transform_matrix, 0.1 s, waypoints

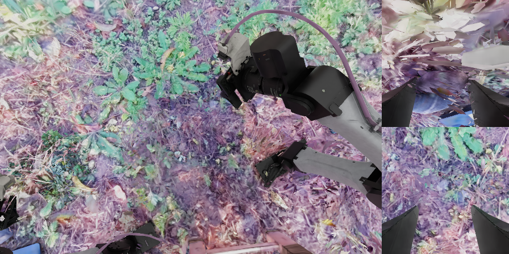R 288 -201 396, 63 30 -72, 42 -91 -1, 69. L 279 634 199, -1 -1 -100, -65 -76 2, 65. Camera 145 -12 940, 16 -7 -99, -46 -89 -1
right matrix: 0.654 0.421 0.628 0.288 0.299 -0.907 0.297 -0.201 0.695 -0.007 -0.719 0.396; gripper: 0.069
left matrix: 0.763 -0.646 -0.014 0.279 -0.646 -0.763 -0.013 0.634 -0.002 0.019 -1.000 0.199; gripper: 0.065

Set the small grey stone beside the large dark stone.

right matrix: 0.658 0.415 0.629 0.288 0.297 -0.910 0.289 -0.202 0.692 -0.004 -0.722 0.397
left matrix: 0.765 -0.643 -0.015 0.279 -0.644 -0.765 -0.011 0.634 -0.004 0.018 -1.000 0.199; gripper: 0.024
